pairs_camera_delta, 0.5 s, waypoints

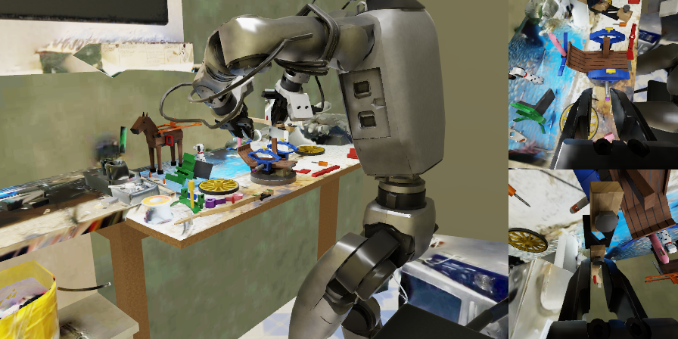R 56 -116 1013, -25 72 65, -89 8 -44, 12. L -18 -72 869, 36 49 79, 87 14 -48, 22. Camera 302, 0 -96 -29

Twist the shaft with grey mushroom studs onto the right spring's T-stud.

R: position x=-3 y=+10 z=-1 rotation rx=+0.0 ry=+0.8 rz=+0.9 grip=-12 | L: position x=+0 y=+0 z=+0 rotation rx=-0.2 ry=-0.3 rz=+0.4 grip=-1
